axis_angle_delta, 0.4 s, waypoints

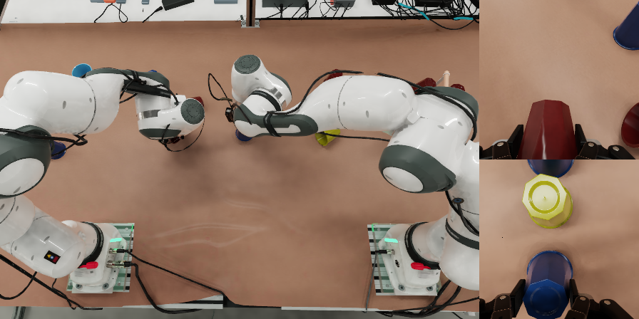R 422 21 75, -1 1 -100, -17 -98 -1, 54. L 409 311 63, 25 44 -86, 85 -52 -1, 63. Camera -52 24 1048, 33 2 -94, 0 -100 -2

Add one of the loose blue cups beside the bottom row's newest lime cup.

right position: 0.6 -0.3 1.4; rotation: -0.57 -0.51 0.64 1.3; gripper: 1.5
left position: 1.4 -0.6 -0.3; rotation: -0.18 -0.74 0.65 1.1; gripper: 2.3
